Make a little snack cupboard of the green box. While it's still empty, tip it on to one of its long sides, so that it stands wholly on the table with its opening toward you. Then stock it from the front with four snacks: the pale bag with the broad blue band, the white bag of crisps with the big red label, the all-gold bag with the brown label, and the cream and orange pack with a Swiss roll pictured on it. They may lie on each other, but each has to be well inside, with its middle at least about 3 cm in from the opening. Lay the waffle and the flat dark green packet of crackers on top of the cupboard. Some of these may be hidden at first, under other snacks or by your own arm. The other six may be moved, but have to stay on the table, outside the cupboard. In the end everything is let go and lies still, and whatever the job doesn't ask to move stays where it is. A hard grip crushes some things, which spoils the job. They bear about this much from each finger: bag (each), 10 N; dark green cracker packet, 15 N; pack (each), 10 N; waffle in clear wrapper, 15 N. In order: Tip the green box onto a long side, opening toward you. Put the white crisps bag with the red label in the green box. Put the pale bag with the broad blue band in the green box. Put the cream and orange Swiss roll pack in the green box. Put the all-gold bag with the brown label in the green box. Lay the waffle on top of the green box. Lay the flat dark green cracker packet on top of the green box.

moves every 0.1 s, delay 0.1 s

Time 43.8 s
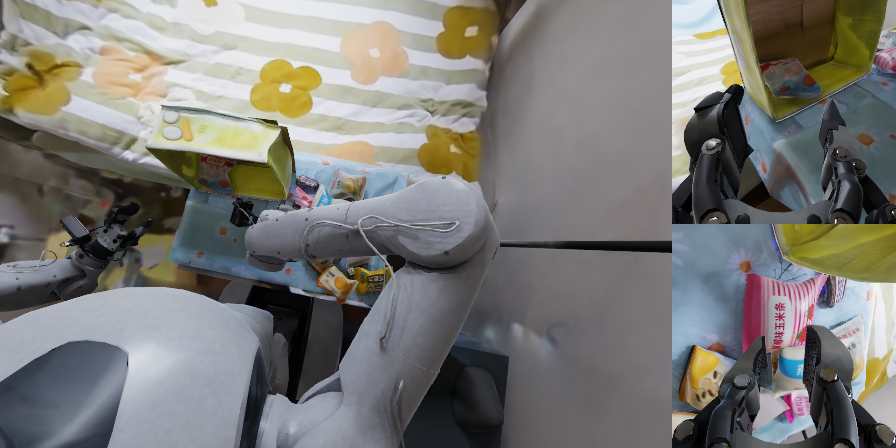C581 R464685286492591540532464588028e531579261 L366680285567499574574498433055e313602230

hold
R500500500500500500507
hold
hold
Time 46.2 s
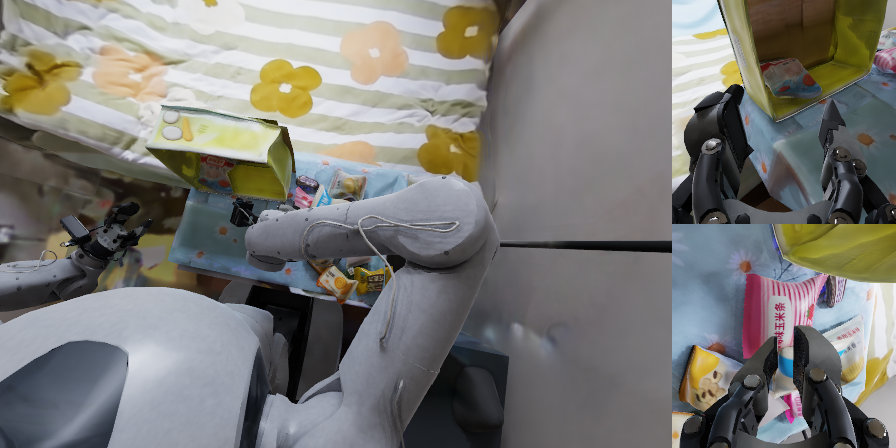C581 R464685286492591540532464588011e531579261 L366680285567499574574498433055e313602230

hold
R500500500500500500507
hold
hold
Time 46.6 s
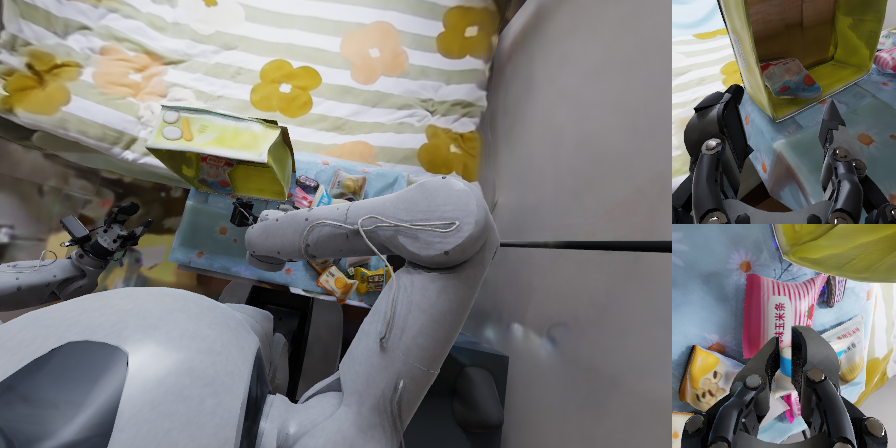C581 R464685286492591540532464588007e531579261 L366680285567499574574498433055e313602230

R500500500500500500507
hold
hold
R500500500500500500507
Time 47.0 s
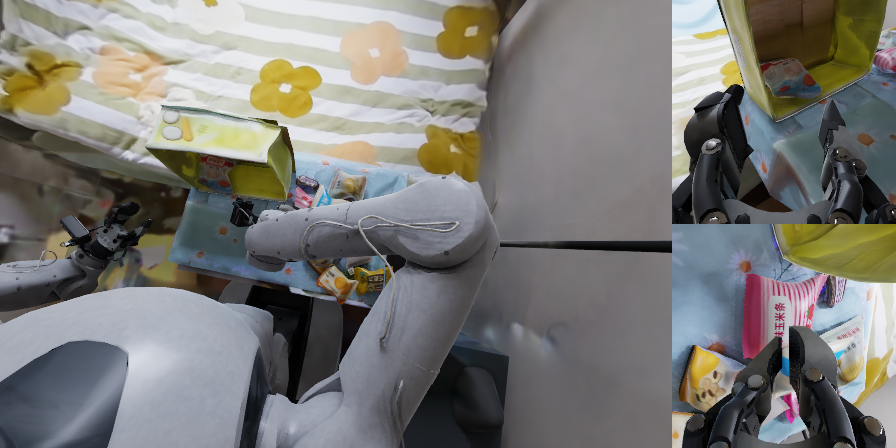C581 R464685286492591540532464588005e531579261 L366680285567499574574498433055e313602230

hold
hold
R500500500500500500507
hold
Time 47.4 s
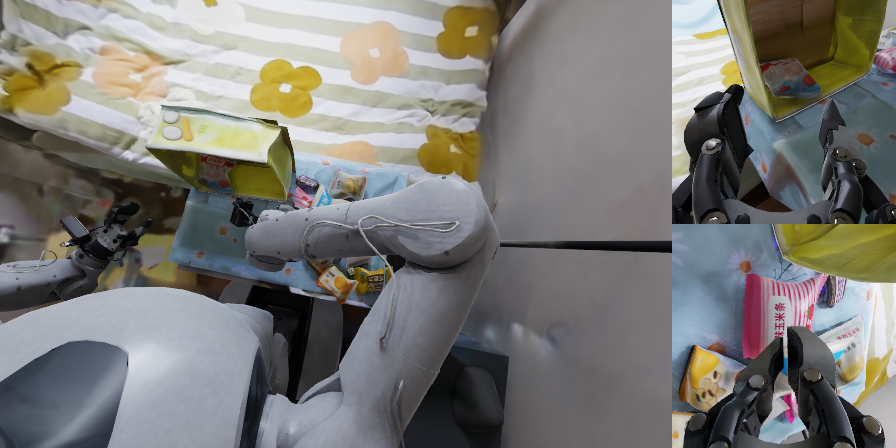C581 R464685286492591540532464588002e531579261 L366680285567499574574498433055e313602230

hold
R500500500500500500507
hold
R509500500499500501540
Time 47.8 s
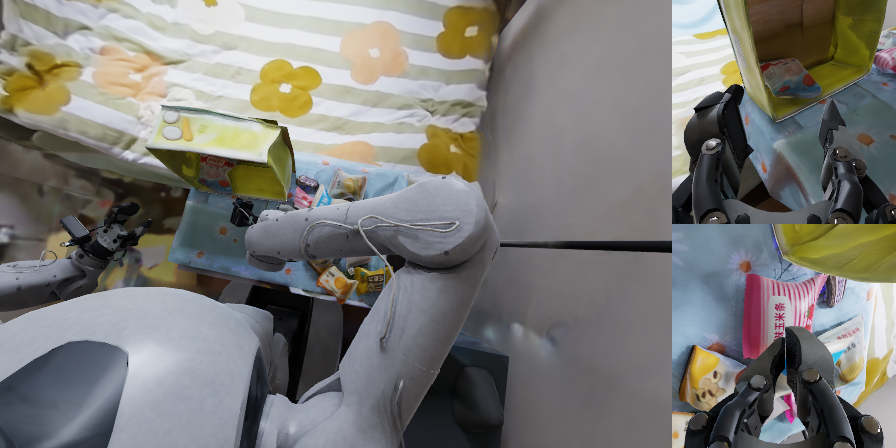C581 R464685286492591540532464588000e532579260 L366680285567499574574498433055e313602230

R517499500498500502540
R540498501497502505540
R555498501496502508540
R567499502495504509540
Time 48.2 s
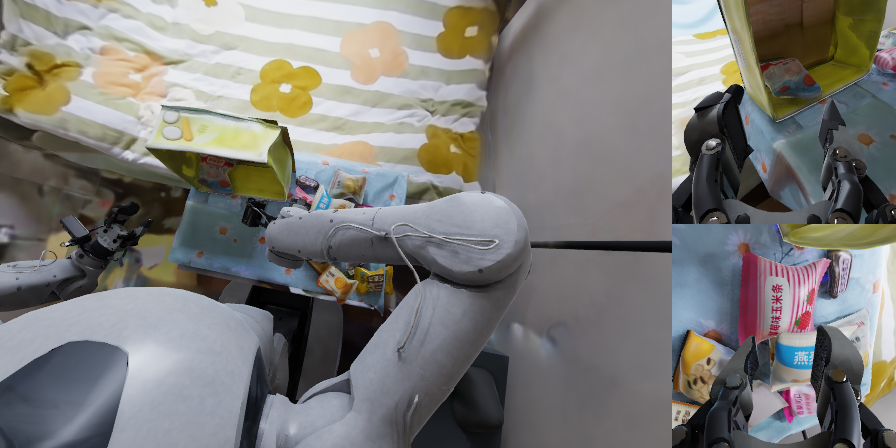C581 R474685285486592536533470590051e542577254 L366680285567499574574498433055e313602230

R568500504495504510540e555501436
R551510508497504507540e534511457
R534520511498505504532
R513519505498502502517
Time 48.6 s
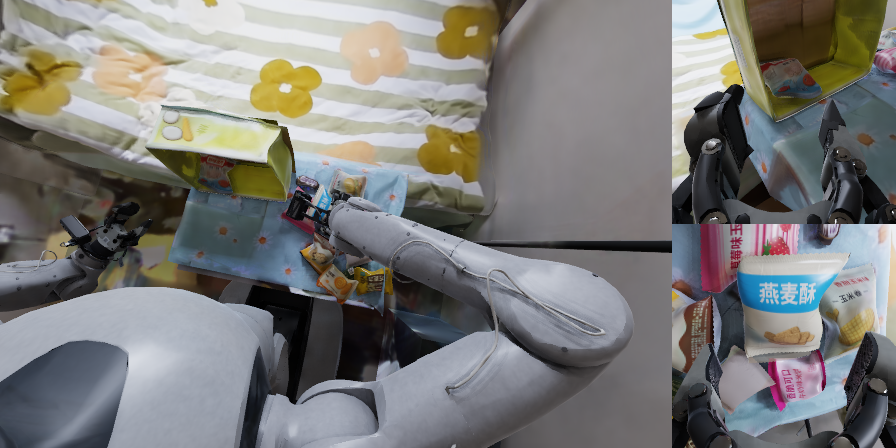C581 R496689288475592530538481590115e559577236 L366680285567499574574498433055e313602230

R505514503499501500505
R499507501
R499503501
hold
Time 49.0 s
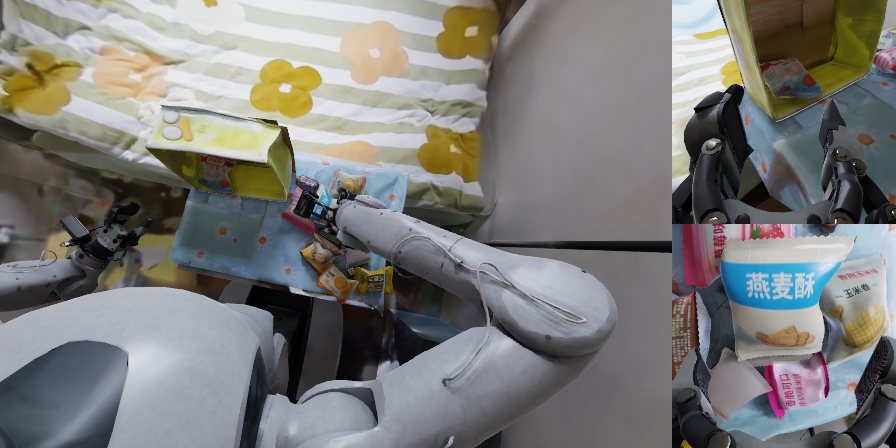C581 R497692289476593529539482590119e559579237 L366680285567499574574498433055e313602230

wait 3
R499503501
R498505501
R498507501
R498507501500500501500
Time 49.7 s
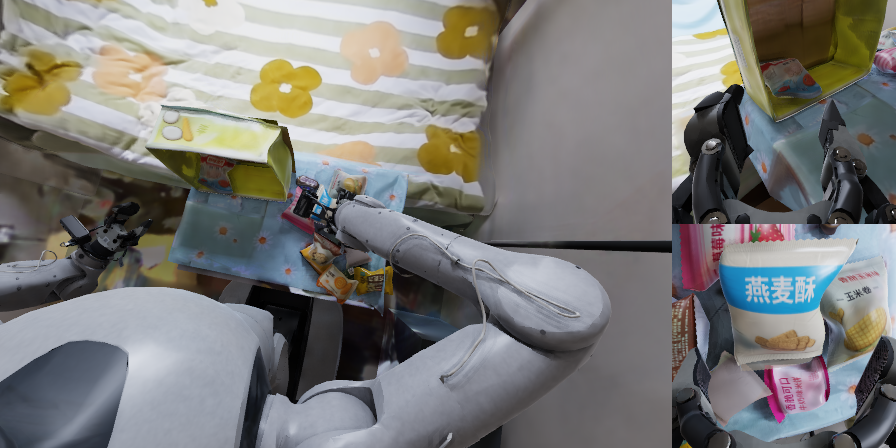C581 R497694289476593529539482590119e558580238 L366680285567499574574498433055e313602230

R499507501
R499507501
R498506502
R498506502
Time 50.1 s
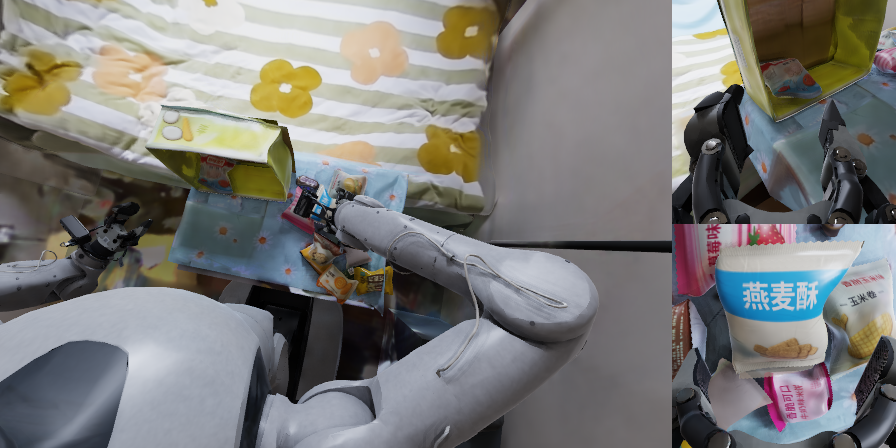C581 R496696290475592529539482590119e557582239 L366680285567499574574498433055e313602230

R498507502
R498507501
R498507501
R498507502
